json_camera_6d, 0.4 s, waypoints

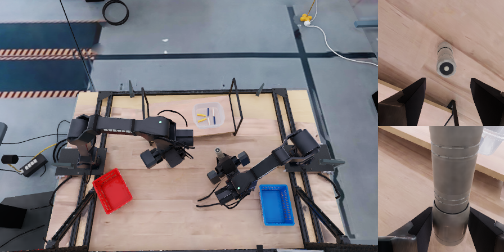R 144 139 995, -32 -53 79, 85 -53 -1, 31. L -87 113 897, 1 43 90, -83 50 -23, 43. Camera 1005, -1 -44 -90
{"right": {"position": [0.144, 0.139, 0.995], "rotation": [-0.421, -0.663, -0.618, 0.849, -0.528, -0.011], "gripper": 0.031}, "left": {"position": [-0.087, 0.113, 0.897], "rotation": [0.556, 0.748, -0.363, -0.831, 0.504, -0.234], "gripper": 0.043}}

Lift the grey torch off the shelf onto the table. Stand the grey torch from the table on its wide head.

{"right": {"position": [0.152, 0.146, 1.014], "rotation": [-0.124, -0.674, -0.728, 0.903, -0.381, 0.199], "gripper": 0.000}, "left": {"position": [-0.087, 0.113, 0.898], "rotation": [0.558, 0.748, -0.361, -0.830, 0.505, -0.236], "gripper": 0.044}}
